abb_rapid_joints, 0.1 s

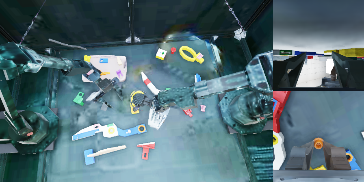R joints -2 16 17 0 59 26, 8 -87 45, 0 -4 -100, -89 45 -2, 19. L joints 42 26 33 -72 63 145, 90 103 19, -66 -55 -52, 64 -77 0, 55. Camera -168 27 795, 37 -3 -93, -9 -100 -1
T_ROB_R: MoveAbsJ [-2.1,15.6,16.6,-0.1,59.2,25.6], vmax, fine, tool0;
T_ROB_R: g_MoveTo 18.9;
T_ROB_L: MoveAbsJ [42.4,26.5,33.4,-71.5,63.3,145.3], vmax, fine, tool0;
T_ROB_L: g_MoveTo 55.2;

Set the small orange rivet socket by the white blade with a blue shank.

T_ROB_R: MoveAbsJ [-1.1,18.3,12.8,-0.1,58.7,24.7], vmax, fine, tool0;
T_ROB_R: g_MoveTo 5.4;
